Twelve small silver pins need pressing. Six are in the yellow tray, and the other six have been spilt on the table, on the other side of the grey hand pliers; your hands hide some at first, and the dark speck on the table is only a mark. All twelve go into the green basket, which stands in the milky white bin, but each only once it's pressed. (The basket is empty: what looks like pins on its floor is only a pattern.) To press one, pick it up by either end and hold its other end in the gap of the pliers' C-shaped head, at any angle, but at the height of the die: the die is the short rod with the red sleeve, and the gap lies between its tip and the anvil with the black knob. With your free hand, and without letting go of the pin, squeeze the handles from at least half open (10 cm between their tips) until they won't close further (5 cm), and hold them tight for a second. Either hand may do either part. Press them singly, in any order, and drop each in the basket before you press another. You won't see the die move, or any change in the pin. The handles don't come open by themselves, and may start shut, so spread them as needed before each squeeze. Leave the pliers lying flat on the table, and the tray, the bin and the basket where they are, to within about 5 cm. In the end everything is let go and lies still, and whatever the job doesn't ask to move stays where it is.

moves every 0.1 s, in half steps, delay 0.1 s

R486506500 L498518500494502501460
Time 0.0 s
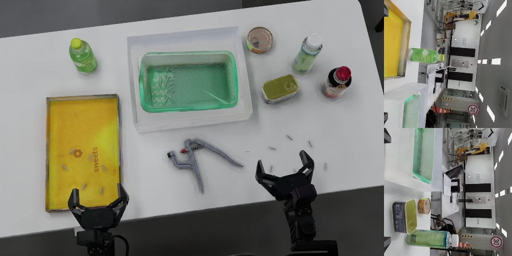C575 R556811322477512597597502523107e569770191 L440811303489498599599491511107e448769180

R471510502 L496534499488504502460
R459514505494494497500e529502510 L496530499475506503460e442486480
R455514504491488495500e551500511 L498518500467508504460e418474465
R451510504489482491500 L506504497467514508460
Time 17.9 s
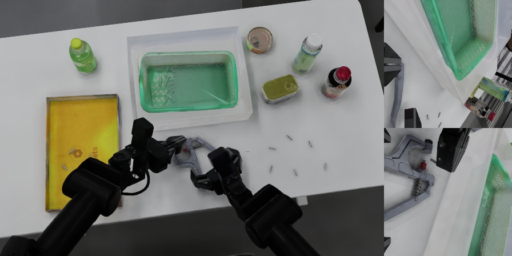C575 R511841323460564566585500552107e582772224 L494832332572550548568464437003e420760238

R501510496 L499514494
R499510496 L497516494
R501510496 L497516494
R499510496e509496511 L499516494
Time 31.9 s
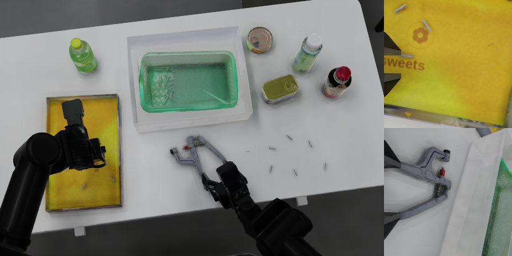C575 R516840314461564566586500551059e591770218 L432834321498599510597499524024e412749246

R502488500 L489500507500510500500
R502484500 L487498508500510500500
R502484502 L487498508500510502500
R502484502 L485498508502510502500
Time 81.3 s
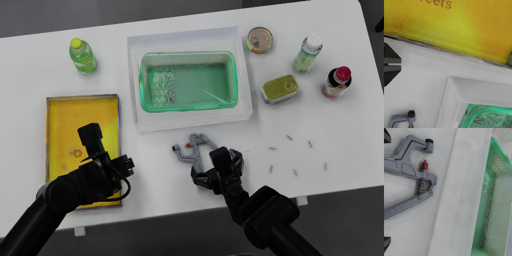C575 R513841323468564570591500541107e584772226 L459829316524590537591466525003e402751229

L543494528523528493500
L543492528523526493500
L543492528523528493500
L543492528523528493500
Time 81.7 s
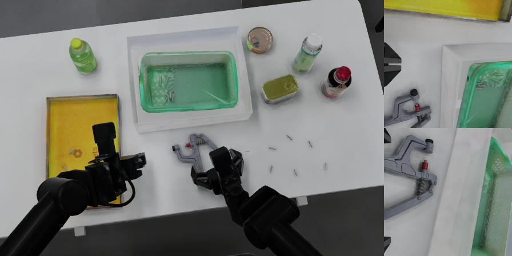C575 R513841323468564570591500541107e584772226 L468829320537582545591459500003e404752231

L543494530523526493500
L545494530523526493500
L543494530523528493500
L543492530525528493500
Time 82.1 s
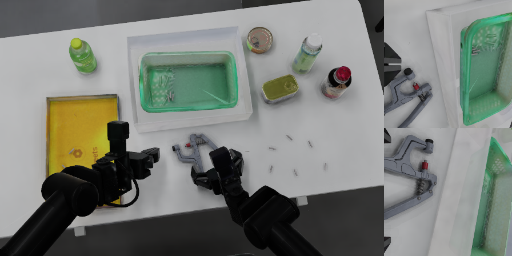C575 R513841323468564570591500541107e584772226 L477830323551572547586456474003e406753234

L542494532525526493500
L543496530523528493500
L539498529521526493500
L532496530519522494500
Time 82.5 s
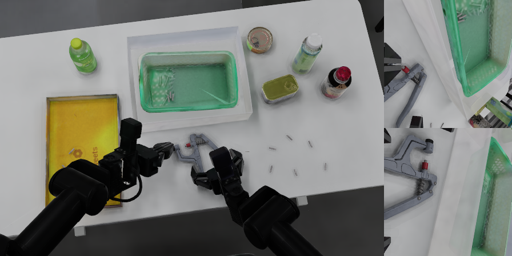C575 R513841323468564570591500541107e584772226 L486831327565561546575457450003e411754238

L525496523515516496500
L521494523512512498500
L516496520510508497500
L514496520508506497500
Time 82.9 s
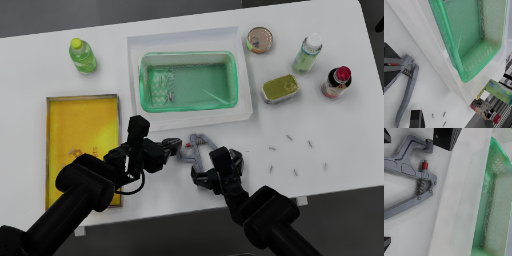C575 R513841323468564570591500541107e584772226 L492831330572554544568460438003e416755242

L512496518506506499500
L512494518508506499500
L512492520508506499500
L510496515506506499500
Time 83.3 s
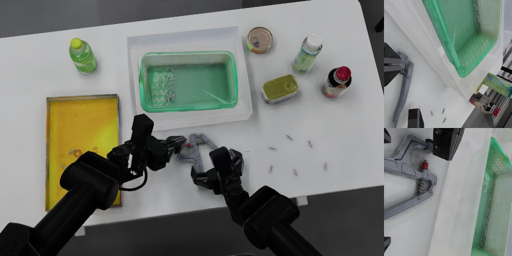C575 R513841323468564570591500541107e584772226 L495832331574552542564462433003e419756244

L506492515504504499500
L500492512
L498490512
L499490510
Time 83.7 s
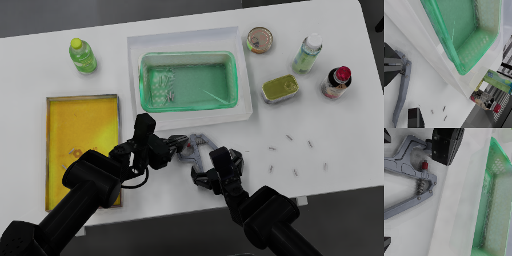C575 R513841323468564570591500541107e584772226 L496833332576551541562462431003e421756245

L499490510
L497490510
L497492508
L499496506
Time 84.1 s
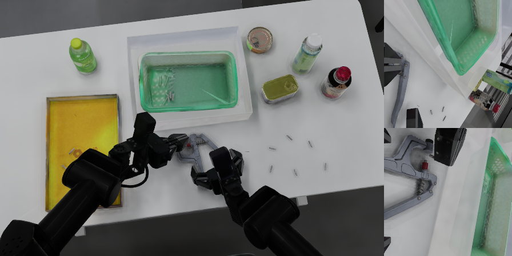C575 R513841323468564570591500541107e584772226 L496832333576550541562463431003e421756245

L498498504
hold
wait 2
R500504498 L498508500
R500506498 L498514500
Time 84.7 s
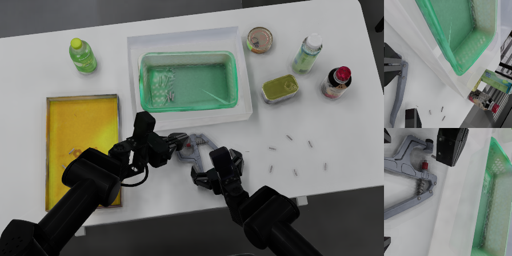C575 R513841324468564570591500541107e584772226 L496832333576550541562463431003e421756246

R501510496 L500518500
R501510496 L502518498
R501510496 L501518496
R501508496 L501516496
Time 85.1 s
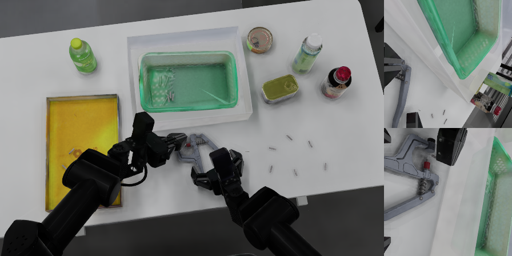C575 R513842323468564570591500541107e583772226 L495835334576550542562463431003e423757246

R501508496 L502514496
R501504496 L502510496
R501502496e507498507 L502504496
Re507498507 L502502496
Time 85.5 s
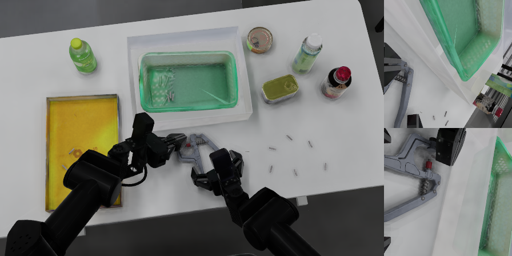C575 R513843323468564570591500541107e583772226 L495836334576550542562463431003e425757247

L502502496
L502504496
L502504496
hold
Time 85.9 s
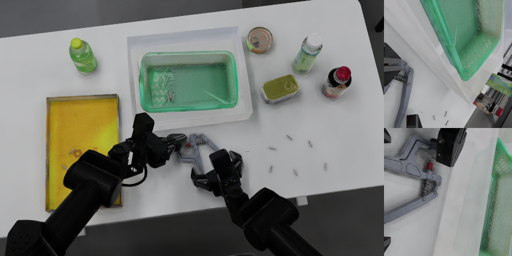C575 R513843323468564570591500541107e584771226 L495836334576550542562463431003e425757246

hold
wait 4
R500498500500500500494
R502496498500500500494
R502494496500498500488
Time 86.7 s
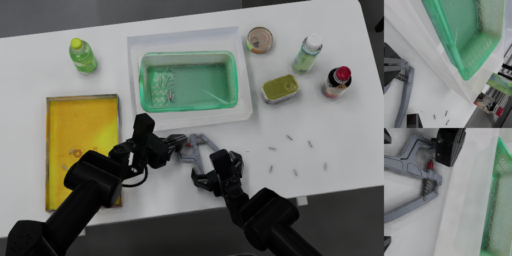C575 R513843323468564570591500541104e584771226 L495837334576550542562463431003e425758246

R503496494500498500488
R501498492500500500488
R501498492498500500488
R501498492498498500488
